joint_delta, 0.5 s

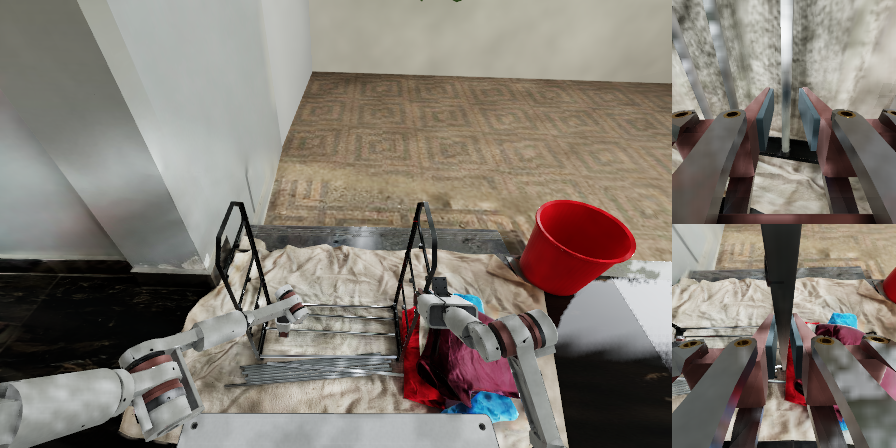R joints 103 -90 -108 -117 -10 87 18, 522 -202 407, 70 -2 -71, -3 -100 0, 11. L joints -118 -102 146 -29 -4 55 38, 622 175 39, 19 12 -97, -98 3 -18, 23. Torso joints 101. Base. Camera 113 1 1045, 71 0 -71, 0 -100 0

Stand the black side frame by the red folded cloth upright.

R500500500500500500500489 L519530506392499573498541 B500500500
